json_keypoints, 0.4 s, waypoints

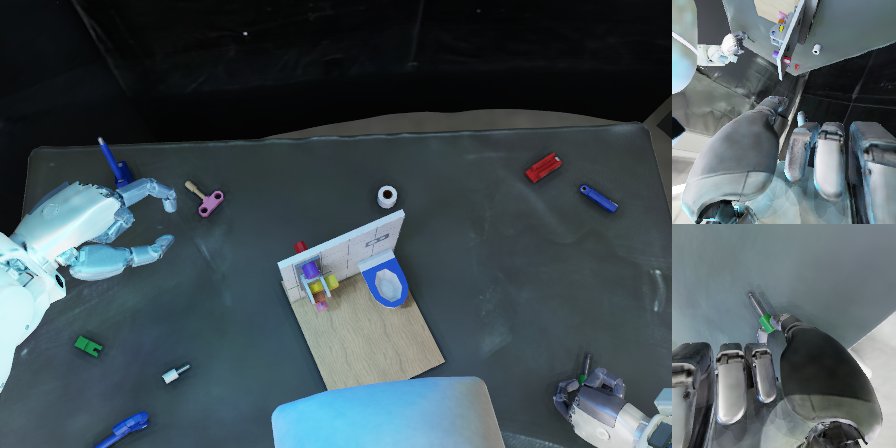R 225 -357 26, 59 -20 -78, -34 -94 -1, 15, tips -39 -84 195, -36 -104 194, -20 -77 98, -1 -80 91, 17 -86 81. L 437 244 334, 10 -72 -69, 97 -9 23, 28, tips -46 80 196, -45 115 196, -20 75 101, 1 78 94, 18 84 83. Camera 176 51 1037, 33 -2 -94, -6 -100 0
{"right": {"points": [154.2, -332.1, 120.3, 230.5, -340.3, 26.5, 218.9, -372.9, 26.3], "thumb": [-38.8, -84.3, 195.0], "index": [-36.1, -104.4, 194.0], "middle": [-20.3, -77.0, 98.0], "ring": [-0.6, -80.1, 91.3], "little": [16.9, -86.3, 80.9]}, "left": {"points": [425.5, 330.6, 416.8, 460.5, 242.3, 339.5, 413.5, 246.6, 328.6], "thumb": [-46.0, 79.5, 195.7], "index": [-44.5, 115.4, 195.6], "middle": [-20.3, 75.3, 100.7], "ring": [0.6, 77.6, 94.5], "little": [18.3, 83.7, 82.6]}}

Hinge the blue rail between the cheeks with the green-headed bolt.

{"right": {"points": [153.8, -332.0, 141.6, 227.6, -347.2, 47.6, 220.8, -366.0, 47.5], "middle": [-20.3, -76.9, 98.2], "ring": [-0.6, -80.0, 91.3]}, "left": {"points": [425.5, 330.6, 417.0, 461.7, 242.2, 340.0, 412.2, 246.7, 328.5], "thumb": [-45.6, 80.2, 195.5], "index": [-44.4, 115.1, 195.5], "ring": [0.5, 77.7, 94.3]}}
